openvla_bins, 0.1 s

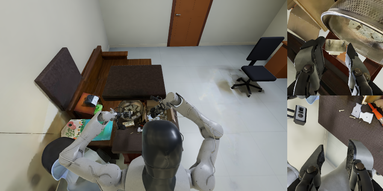R 52 158 1015, -68 53 50, 71 32 63, 34. L -130 170 1108, 68 6 73, -73 15 67, 29. Camera 1078, -2 -66 -75

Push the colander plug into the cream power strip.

122 130 128 128 128 127 69 130 131 126 131 130 128 9
